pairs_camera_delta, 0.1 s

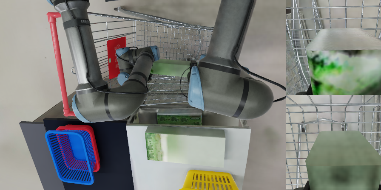R 286 -148 1242, 7 -40 92, -1 92 40, 78. L 62 -179 1309, 50 -34 80, 1 -92 -40, 78. Camera 872, -23 39 -89

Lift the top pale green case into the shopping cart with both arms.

R: position x=+2 y=-4 z=+4 rotation rx=+0.2 ry=+0.1 rz=+0.0 grip=-40 | L: position x=+0 y=-8 z=+3 rotation rx=+0.6 ry=-0.1 rz=-0.2 grip=-40
